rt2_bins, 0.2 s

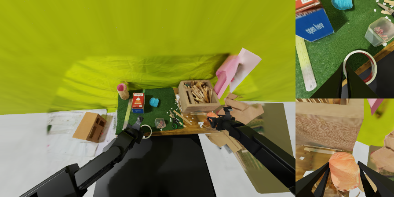R 418 -398 18, 69 12 -71, 17 -98 0, 70. L 349 77 20, 50 -29 -82, -50 -87 0, 8. Base. Camera 220 27 605, 50 0 -87, 0 -100 0

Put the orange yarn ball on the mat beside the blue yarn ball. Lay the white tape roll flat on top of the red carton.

0 128 128 128 128 128 128 90 128 128 128 128 128 128 255 128 128 128
